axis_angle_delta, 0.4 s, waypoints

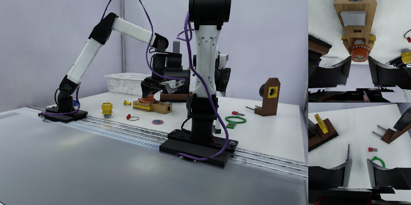R 344 -256 106, 90 -9 -43, -10 -99 0, 50. L 278 51 74, 8 17 -98, -99 13 -6, 57. Camera -598 -497 284, 83 50 -23, 51 -86 0

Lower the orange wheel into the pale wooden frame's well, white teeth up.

right position: 0.0 0.0 0.0; rotation: 0.56 -0.26 0.78 0.7; gripper: 5.1
left position: 0.5 0.5 -2.7; rotation: -0.84 0.54 0.01 7.7; gripper: 1.5
